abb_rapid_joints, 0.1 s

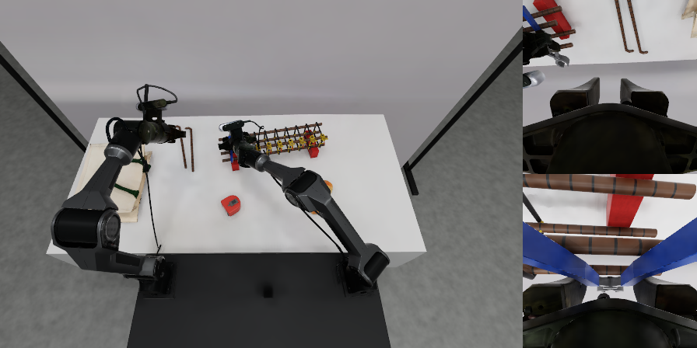R joints 40 151 -119 -60 23 73, 529 98 125, 78 24 -57, -29 96 0, 51. L joints -4 85 -69 -1 40 1, 399 283 309, 61 -8 -79, 8 100 -4, 24. Camera -161 3 1003, 51 -1 -86, -1 -100 1
T_ROB_R: MoveAbsJ [40.2,150.5,-119.1,-60.0,23.0,73.5], vmax, fine, tool0;
T_ROB_R: g_MoveTo 51.4;
T_ROB_L: MoveAbsJ [-4.5,85.4,-68.9,-0.8,40.3,0.5], vmax, fine, tool0;
T_ROB_L: g_MoveTo 23.8;

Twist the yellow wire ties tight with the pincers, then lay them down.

T_ROB_R: MoveAbsJ [40.7,146.5,-117.0,-56.6,24.8,70.0], vmax, fine, tool0;
T_ROB_R: g_MoveTo 47.4;
T_ROB_L: MoveAbsJ [-4.5,86.4,-69.2,-2.2,40.3,-0.9], vmax, fine, tool0;
T_ROB_L: g_MoveTo 25.3;
